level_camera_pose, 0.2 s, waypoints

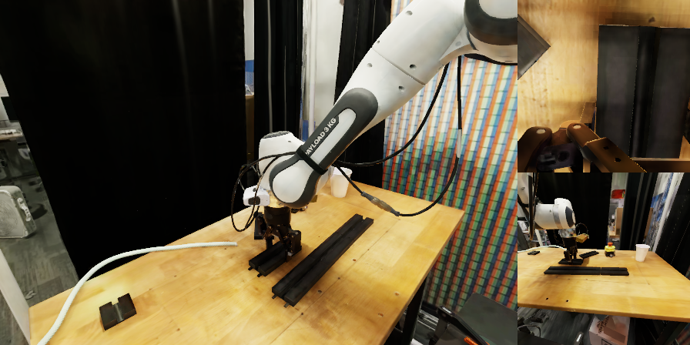R 38 467 594, 1 100 0, 68 0 -73, 64. Camera 477, -1 35 94, 100 4 0
R510617398501600500568500427064

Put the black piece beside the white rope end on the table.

R509618399500600500569500428024
